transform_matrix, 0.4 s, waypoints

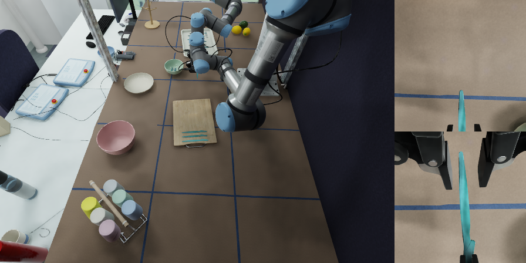R 414 -64 94, 0 -1 -100, 100 -1 0, 10. L 411 35 123, 1 -37 -93, 100 3 0, 27. Camera 375 1115 994, 2 -57 -82, -100 -3 0
right matrix: 0.012 1.000 0.003 0.414 1.000 -0.012 -0.006 -0.064 -0.006 0.003 -1.000 0.094; gripper: 0.010
left matrix: -0.023 1.000 0.010 0.411 0.927 0.025 -0.374 0.035 -0.374 0.001 -0.927 0.123; gripper: 0.027

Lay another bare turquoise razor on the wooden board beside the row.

right matrix: 0.014 1.000 0.002 0.414 1.000 -0.014 -0.006 -0.064 -0.006 0.002 -1.000 0.094; gripper: 0.000
left matrix: -0.030 0.999 0.012 0.411 0.927 0.032 -0.373 0.019 -0.374 0.000 -0.928 0.092
